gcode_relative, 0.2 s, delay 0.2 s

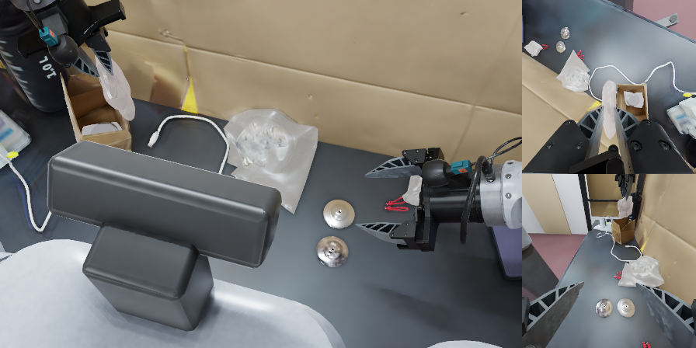R 326 -128 178, -2 86 -51, 100 2 0, 77. L 388 274 249, 7 -24 -97, -51 82 -24, 13. Camera -33 -76 857, 46 13 -88, 27 -96 0

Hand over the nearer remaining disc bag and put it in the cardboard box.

T1 G91 G1 X0.0 Y0.0 Z0.0 A0.0 B0.0 C0.0 S78.1
T2 G91 G1 X4.3 Y17.5 Z-0.7 A4.6 B1.5 C2.7 S0.0
